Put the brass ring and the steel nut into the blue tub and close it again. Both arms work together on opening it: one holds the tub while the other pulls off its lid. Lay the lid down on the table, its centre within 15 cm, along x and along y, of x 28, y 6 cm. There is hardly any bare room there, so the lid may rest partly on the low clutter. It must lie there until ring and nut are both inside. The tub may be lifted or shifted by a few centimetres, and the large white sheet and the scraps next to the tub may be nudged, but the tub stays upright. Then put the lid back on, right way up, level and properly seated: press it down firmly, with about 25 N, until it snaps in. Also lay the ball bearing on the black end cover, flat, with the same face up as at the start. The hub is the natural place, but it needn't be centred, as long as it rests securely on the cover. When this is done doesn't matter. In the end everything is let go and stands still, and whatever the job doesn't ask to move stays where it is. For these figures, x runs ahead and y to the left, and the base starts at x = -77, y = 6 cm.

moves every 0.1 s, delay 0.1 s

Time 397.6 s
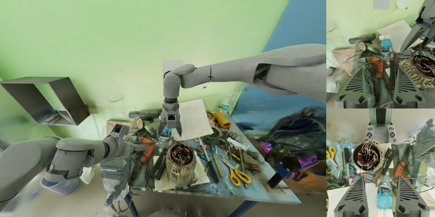C530 R510613359501600506400501503119e583521317 L463614348524569568594499467118e385571238 E500530

B522494500
B521493500
B521493500
B521493499
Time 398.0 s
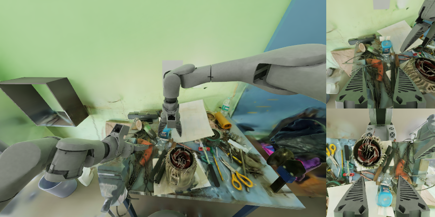C530 R510614358501600506400501502119e583522316 L463615346524569568595499467118e386572237 E500530

B521494500
B522494500
B522494500
B522494500
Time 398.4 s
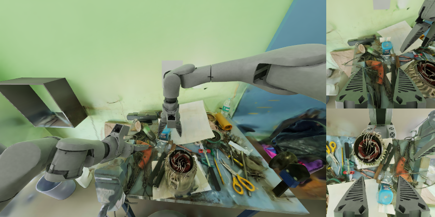C530 R511609359501600506400501502119e585516317 L465610347524569568595499467118e387567237 E500530

B522494499
B522494500
B522494500
B522494500
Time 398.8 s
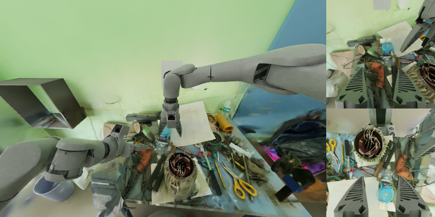C530 R508609358501600506400501501119e582516316 L462610346523569568595499468118e384567235 E500530

B521494500
B521493499
B521493500
B522493500
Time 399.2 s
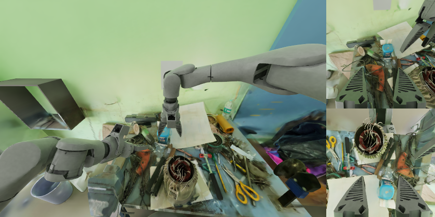C531 R507613357501600506400501500119e582521317 L461614344522569568595499470118e386571232 E500530

B522494500
B522494500
B522494500
B522494499
